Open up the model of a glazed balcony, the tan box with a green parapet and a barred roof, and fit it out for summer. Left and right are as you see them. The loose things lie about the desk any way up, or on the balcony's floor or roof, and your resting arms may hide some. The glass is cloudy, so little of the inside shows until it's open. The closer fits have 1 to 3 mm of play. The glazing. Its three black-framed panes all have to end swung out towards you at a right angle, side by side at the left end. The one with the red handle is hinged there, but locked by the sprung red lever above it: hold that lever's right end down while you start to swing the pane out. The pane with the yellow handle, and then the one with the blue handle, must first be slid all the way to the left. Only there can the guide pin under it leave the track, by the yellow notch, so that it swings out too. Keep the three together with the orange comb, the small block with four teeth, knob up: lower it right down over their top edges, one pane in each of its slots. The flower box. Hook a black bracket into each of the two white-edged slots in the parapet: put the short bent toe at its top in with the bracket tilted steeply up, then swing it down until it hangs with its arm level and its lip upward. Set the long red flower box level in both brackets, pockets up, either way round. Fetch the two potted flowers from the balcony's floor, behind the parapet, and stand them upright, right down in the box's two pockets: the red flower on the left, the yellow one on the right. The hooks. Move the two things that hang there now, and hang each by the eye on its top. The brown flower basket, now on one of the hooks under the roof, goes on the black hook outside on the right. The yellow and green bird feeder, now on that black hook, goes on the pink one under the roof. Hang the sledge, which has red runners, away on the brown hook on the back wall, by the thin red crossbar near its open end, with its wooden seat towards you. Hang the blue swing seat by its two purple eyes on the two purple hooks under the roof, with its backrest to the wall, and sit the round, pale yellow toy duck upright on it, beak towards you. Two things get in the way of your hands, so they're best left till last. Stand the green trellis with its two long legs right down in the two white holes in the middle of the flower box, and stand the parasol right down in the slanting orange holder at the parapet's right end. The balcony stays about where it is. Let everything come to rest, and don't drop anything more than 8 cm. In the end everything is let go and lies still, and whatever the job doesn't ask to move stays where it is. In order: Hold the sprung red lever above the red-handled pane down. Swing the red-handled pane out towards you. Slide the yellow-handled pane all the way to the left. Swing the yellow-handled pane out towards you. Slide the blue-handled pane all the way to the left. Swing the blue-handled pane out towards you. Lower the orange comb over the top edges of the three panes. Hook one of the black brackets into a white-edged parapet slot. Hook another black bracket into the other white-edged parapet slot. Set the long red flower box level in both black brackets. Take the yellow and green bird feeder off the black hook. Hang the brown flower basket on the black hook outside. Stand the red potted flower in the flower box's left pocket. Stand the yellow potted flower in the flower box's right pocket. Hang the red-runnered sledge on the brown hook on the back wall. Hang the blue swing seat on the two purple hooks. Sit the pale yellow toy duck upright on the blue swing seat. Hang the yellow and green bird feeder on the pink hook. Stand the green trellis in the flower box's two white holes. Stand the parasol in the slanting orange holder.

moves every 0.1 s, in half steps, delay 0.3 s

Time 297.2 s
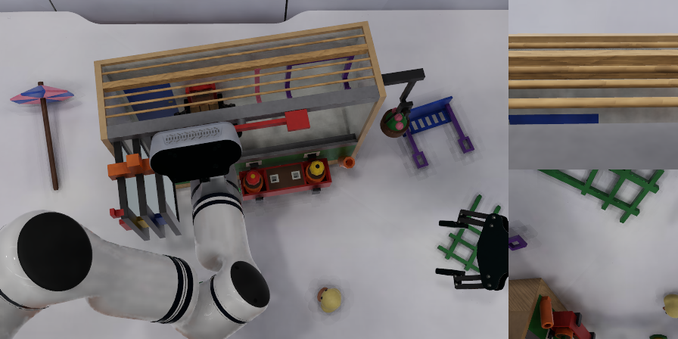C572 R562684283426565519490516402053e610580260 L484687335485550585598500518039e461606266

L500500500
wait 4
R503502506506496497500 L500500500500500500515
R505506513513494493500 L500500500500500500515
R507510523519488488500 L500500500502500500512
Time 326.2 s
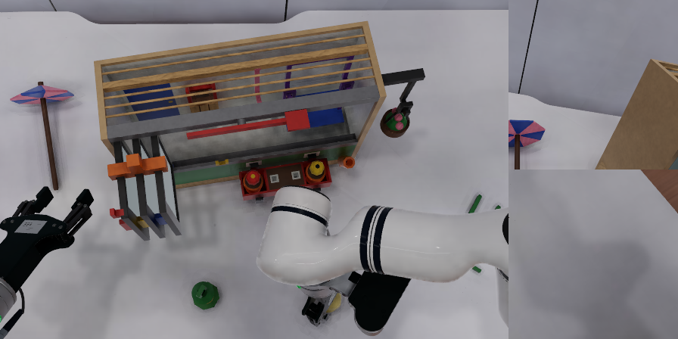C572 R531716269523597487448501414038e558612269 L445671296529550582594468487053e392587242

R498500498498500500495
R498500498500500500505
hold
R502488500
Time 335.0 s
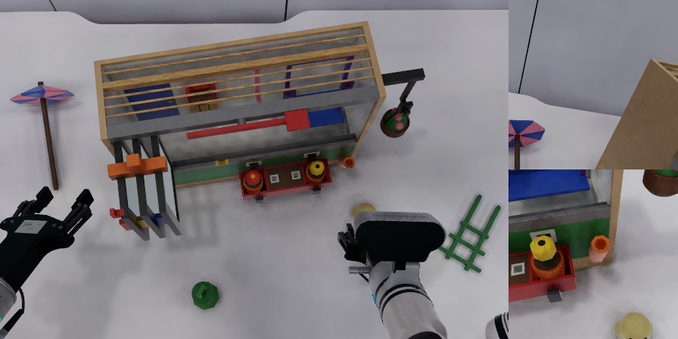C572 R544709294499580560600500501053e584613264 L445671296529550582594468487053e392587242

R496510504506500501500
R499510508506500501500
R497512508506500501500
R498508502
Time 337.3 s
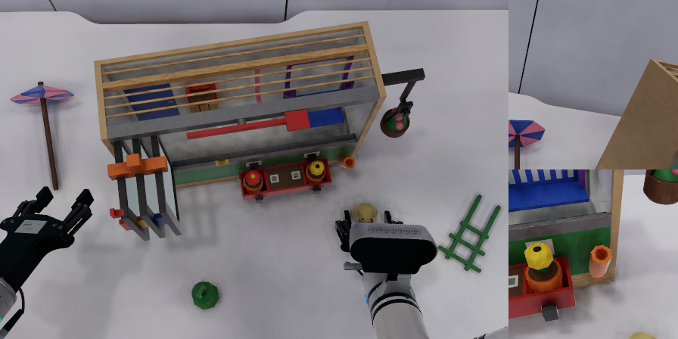C572 R544714300500571571600500500053e580620260 L445671296529550582594468487053e392587242

R498498502500502500472
R498498502500502500472
R498498502500500500481
R500498502500500500495
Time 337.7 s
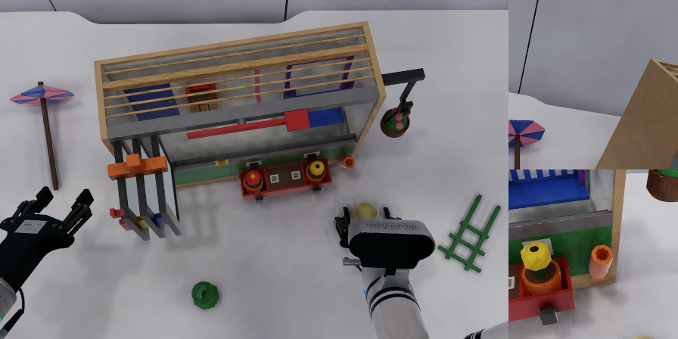C572 R544715302500571571600500500049e580620260 L445671296529550582594468487053e392587242

R500498502500500500495
R502498502500500500495
R502498502500500500505
hold
R500488500
R500474500
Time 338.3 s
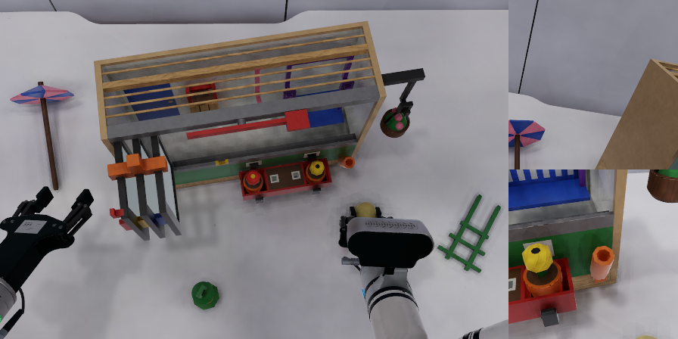C572 R544715302500571571600500500031e579620260 L445671296529550582594468487053e392587242

R502462502
R504458502
R504474502
R504490504
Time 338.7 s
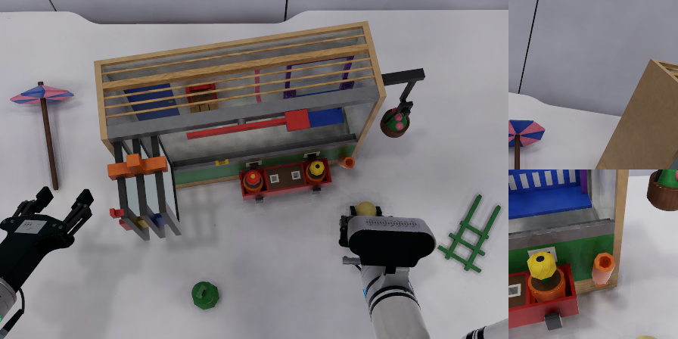C572 R543712302500571570600501500031e580619261 L445671296529550582594468487053e392587242

hold
hold
hold
hold
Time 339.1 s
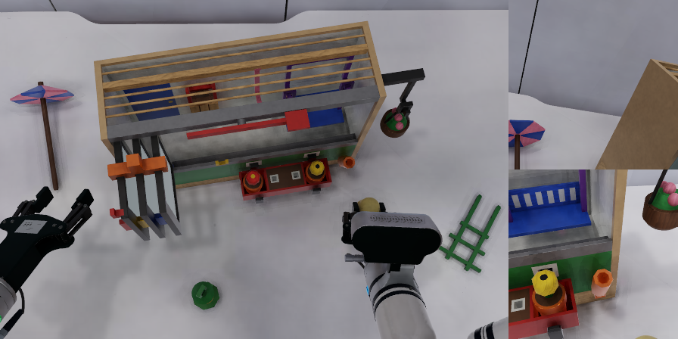C572 R544707302500571570600500500031e581616263 L445671296529550582594468487053e392587242

R498482504
R495464506502498500500
R479446522504490500500
R466438532502484500500
R455430545504480500500
R450428549506480499500
R455452545506486499500
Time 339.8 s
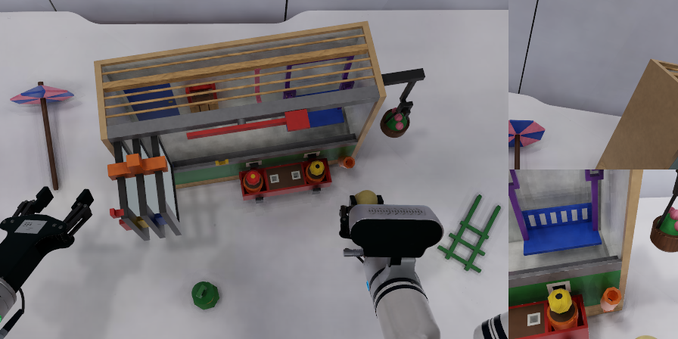C572 R541700304496571571600501504031e581611266 L445671296529550582594468487053e392587242

R462480534504492500500
R471496523502494500500
R474496517
R481498512
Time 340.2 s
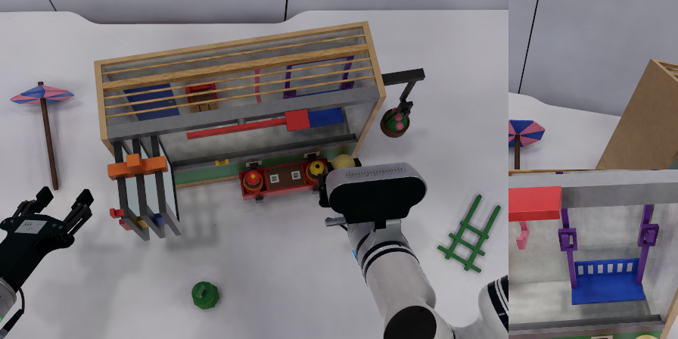C572 R531689313489568572599500516031e579602272 L445671296529550582594468487053e392587242

R485500512
R487504511
R489502511500498500500
R491502511
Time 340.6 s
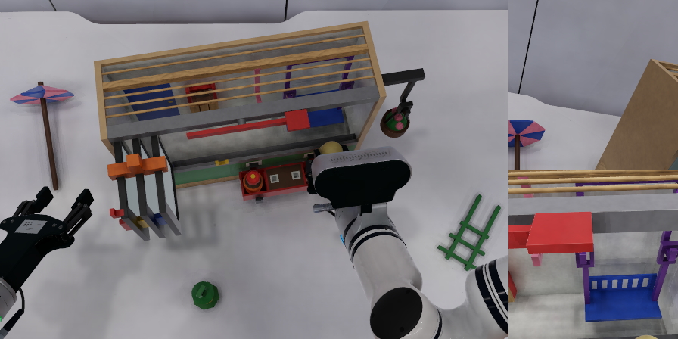C572 R527688317487568573598500518031e577600273 L445671296529550582594468487053e392587242

R491502511
R493502511
R493502505
R496502500
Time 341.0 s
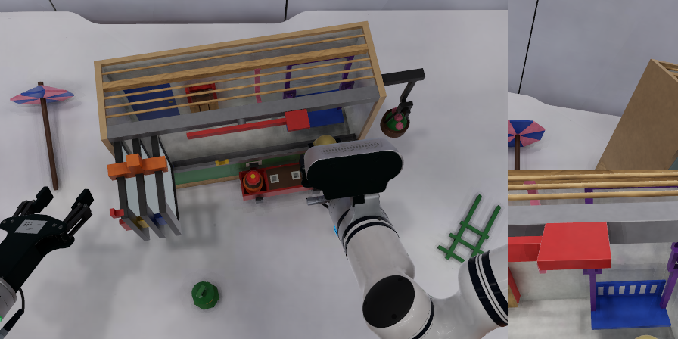C572 R526688319487568573598500518031e576599274 L445671296529550582594468487053e392587242

R496502498
R496502498
R496502498
hold
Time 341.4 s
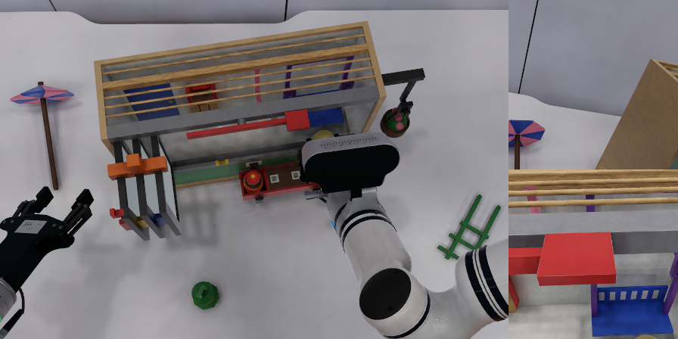C572 R525688320487568573598500518031e575599274 L445671296529550582594468487053e392587242

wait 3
R499500512
R495500524
R496498532
R498498534
R502498522
R500498518
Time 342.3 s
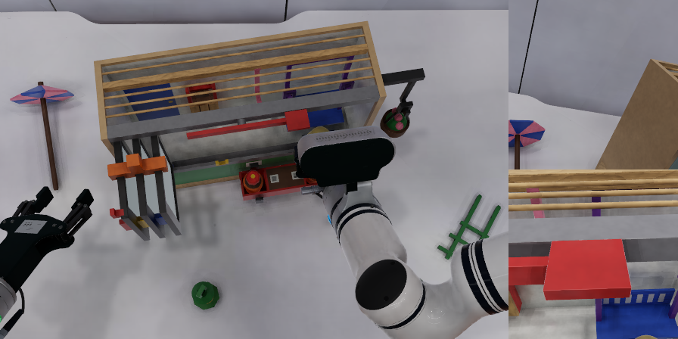C572 R524688323486568572598500519031e574599274 L445671296529550582594468487053e392587242

R500500520
R500498522
R501498512500498500500
R501498512
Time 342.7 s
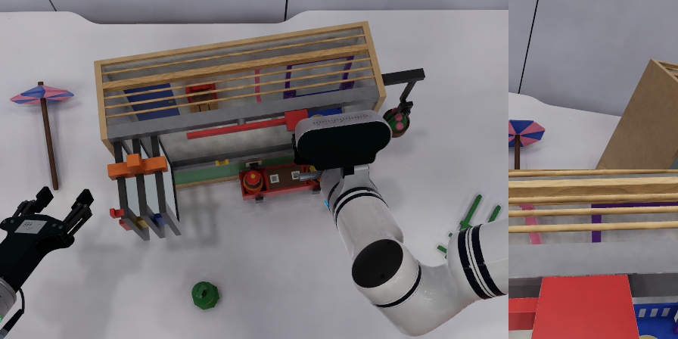C572 R523689327486568572598500519031e574597275 L445671296529550582594468487053e392587242

R502498516
R502498518
R500498518
R501498512
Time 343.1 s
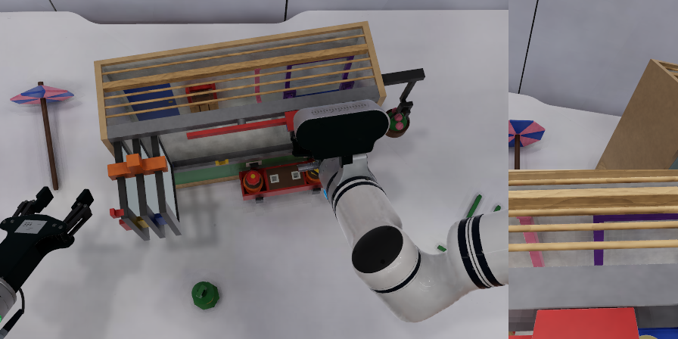C572 R523689330485568572598500520031e573596275 L445671296529550582594468487053e392587242

R502498504
hold
hold
R502502504498502500500
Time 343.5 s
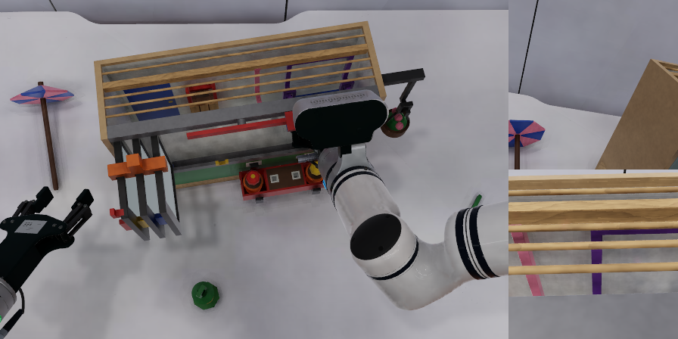C572 R523688332486568572598500520031e573596276 L445671296529550582594468487053e392587242

R501506510
R501506510
R500508504
R498510500
R500512500
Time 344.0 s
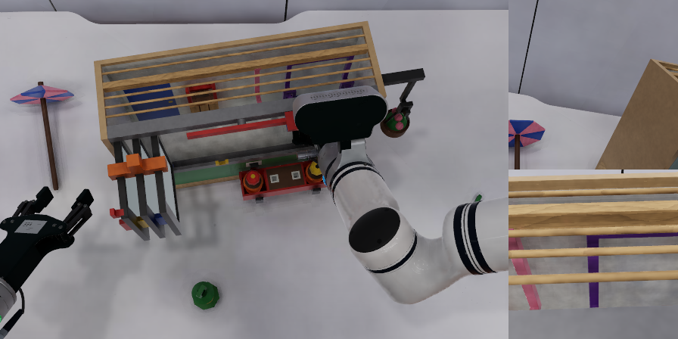C572 R523689333486568572598500519031e572596276 L445671296529550582594468487053e392587242

R500512498
R502508498
R502504498
hold
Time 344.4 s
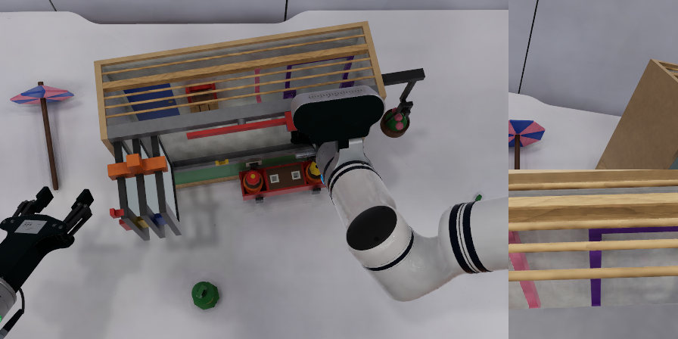C572 R522690334486568572598500519031e572597276 L445671296529550582594468487053e392587242

hold
R502502498500500500519
R502502498500500500519
R500500500500500498514
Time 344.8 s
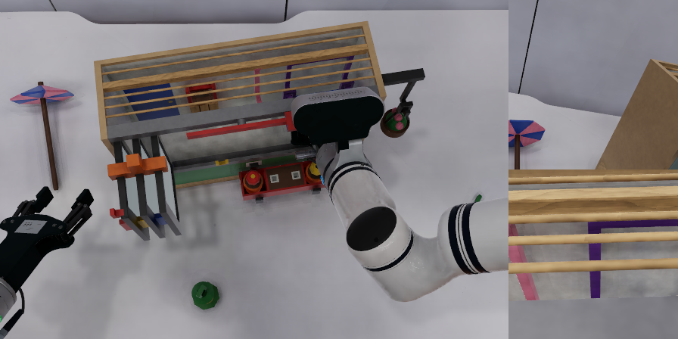C572 R522691334486568572598500519031e572597275 L445671296529550582594468487053e392587242

hold
hold
hold
hold
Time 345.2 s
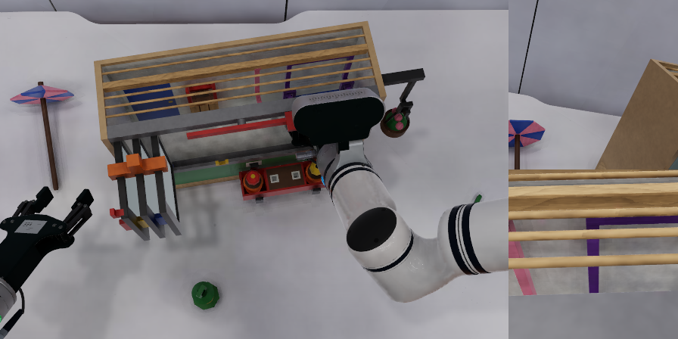C572 R523691334487568572598500519048e572597275 L445671296529550582594468487053e392587242

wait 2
R500498496
R501494492
R501490488
R505486491
R504482482500498502500
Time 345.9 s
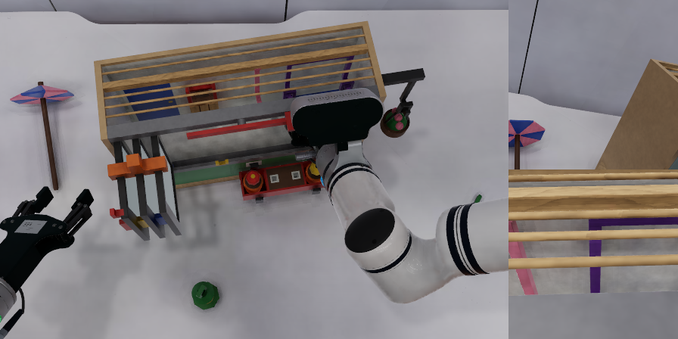C572 R523691333487568572598499519048e572597275 L445671296529550582594468487053e392587242

R503478476
R499484460500488500500
R490492445500480500500
R485500434500478502500
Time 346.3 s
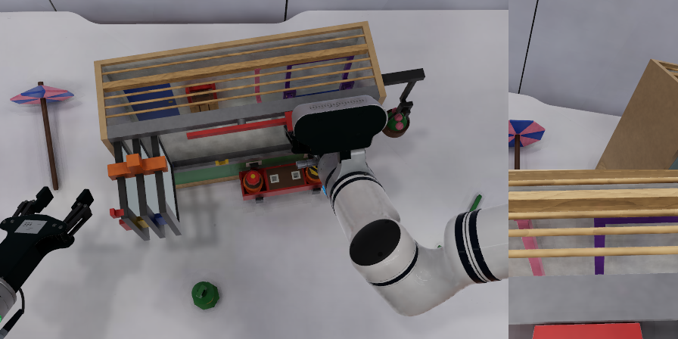C572 R522688329486569571598500520048e573596276 L445671296529550582594468487053e392587242

R483502434502476502500
R485502436502478502500
R483506438502478504500
R481512435502478504500
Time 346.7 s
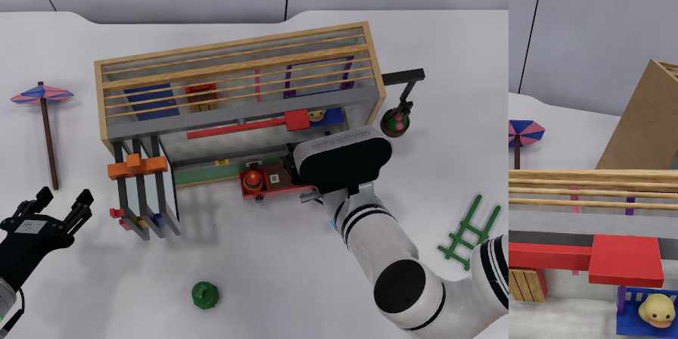C572 R520687318475568569594500534048e577595275 L445671296529550582594468487053e392587242

R481516433502478504500
R475520433503476506500
R475524433503476506500
R475526433501478506500e502534484
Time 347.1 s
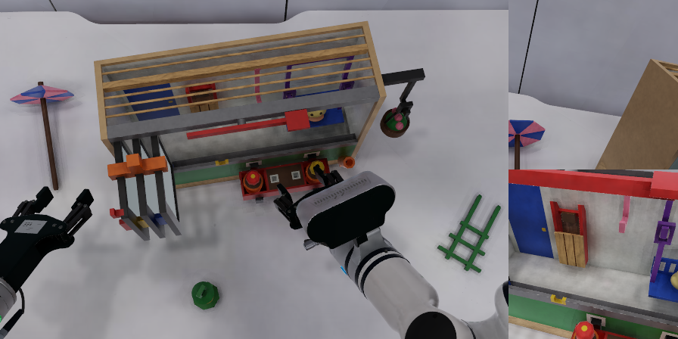C572 R516689305463567565587501549048e580599273 L445671296529550582594468487053e392587242

R473528433503478506500e498536482
R473528435505476507500
R473528433505476507500
R473528433505478507500
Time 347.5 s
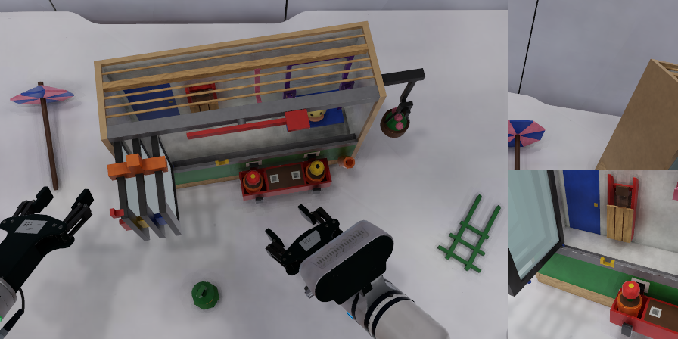C572 R512694292450564559578502563048e582606269 L445671296529550582594468487053e392587242

R471530432505478509500
R471532432505478509500
R480518460504488504500
R478516465504490504500
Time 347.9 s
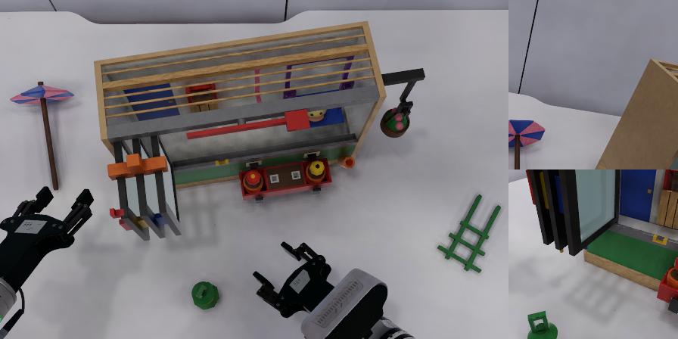C572 R507700279439559553566502575048e582614264 L445671296529550582594468487053e392587242

R478518467506488505500
R476520461504486504500
R480514468502488504500
R485514474502492504500
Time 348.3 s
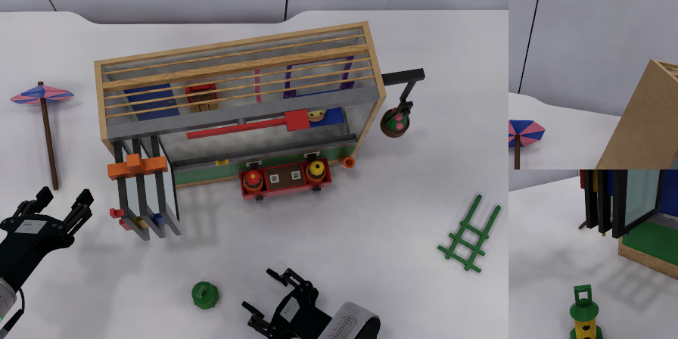C572 R503704270431555548558501582048e581620260 L445671296529550582594468487053e392587242

R492508485
R487506490502498502500
R484504496502496502500
R484506496
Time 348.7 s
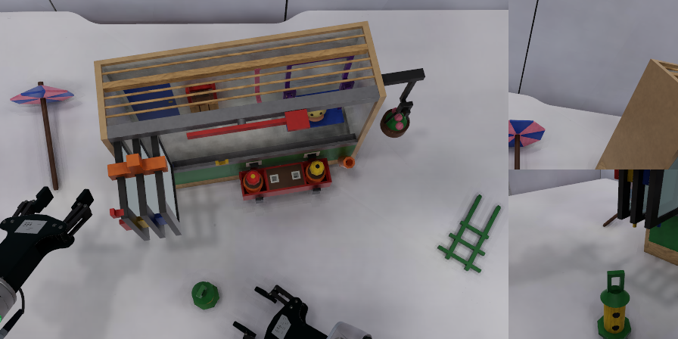C572 R500707265427552544552501585048e579623257 L445671296529550582594468487053e392587242

R486506496
R484506496500498500500
R484506496500496500500
R488504497
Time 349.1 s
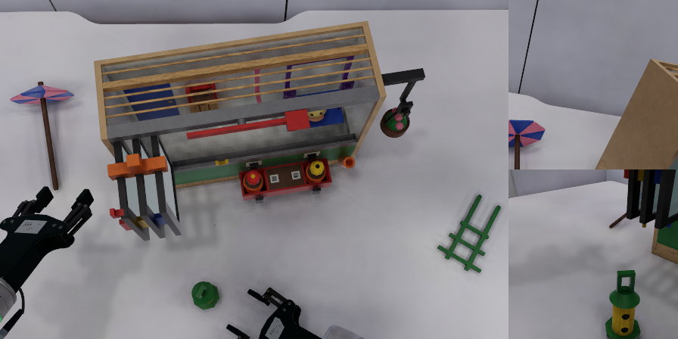C572 R497708264425551543550500586048e578625256 L445671296529550582594468487053e392587242

R494500499
hold
hold
hold
